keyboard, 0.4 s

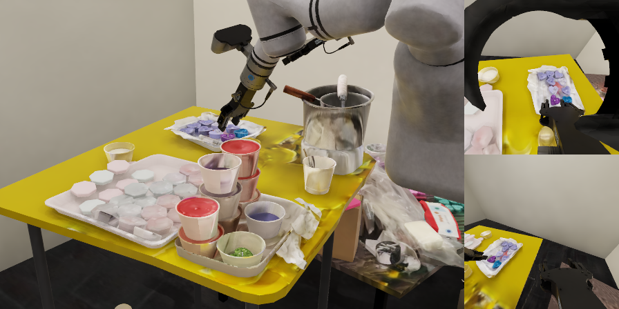R 161 308 1406, -81 55 21, 23 -2 97, 62. L -6 400 1114, -34 83 44, 71 -8 70, 40. Camera 462, 0 40 92, 100 0 0

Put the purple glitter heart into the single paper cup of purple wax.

L> d12 r1 w1 k1 j2 z2
